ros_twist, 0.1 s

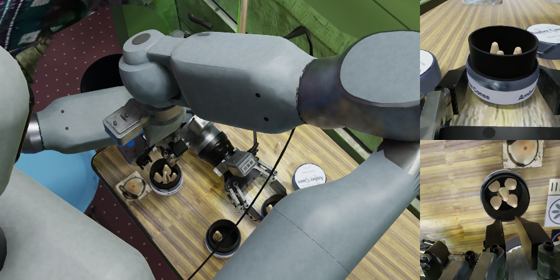R 315 47 79, 0 0 -100, 27 96 0, 16. L 360 -171 14, -16 -95 -27, -98 17 -1, 62. Camera 22 -237 960, 37 25 -89, 55 -83 0

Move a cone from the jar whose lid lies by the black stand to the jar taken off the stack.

right_twist: {linear: {x: -0.050, y: 0.017, z: -0.031}, angular: {x: 0.00, y: 0.00, z: 0.00}}
right_gripper: {position: 0.016}
left_twist: {linear: {x: 0.000, y: 0.000, z: 0.000}, angular: {x: 0.00, y: 0.00, z: 0.00}}
left_gripper: {position: 0.055}
